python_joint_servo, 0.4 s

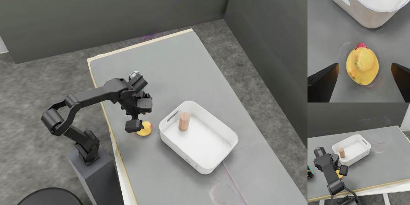R joints 0 71 48 -50 17 43, 252 -48 93, 28 -29 -92, -71 -71 1, 66. Camera -154 -596 1217, 37 43 -83, 76 -65 0
arm.servo_j([0.008, 1.245, 0.838, -0.870, 0.296, 0.745])
arm.gripper.move(0.066)

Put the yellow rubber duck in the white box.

arm.servo_j([-0.027, 1.323, 0.717, -0.655, 0.289, 0.703])
